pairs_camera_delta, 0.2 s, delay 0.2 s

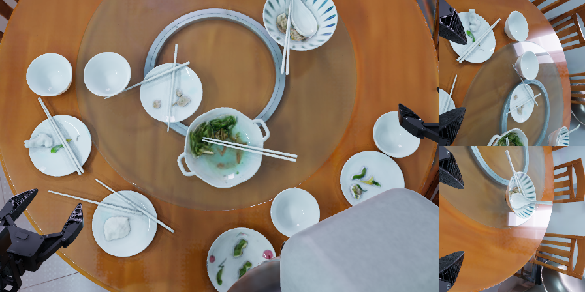R 431 -113 825, -32 -62 72, 92 -39 8, 92. L -335 102 795, 22 -63 74, 96 29 -3, 92. Camera 1002, 0 -20 -98

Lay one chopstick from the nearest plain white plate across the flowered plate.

L: position x=-15 y=-12 z=+28 rotation rx=-4.6 ry=-6.6 rz=+16.1
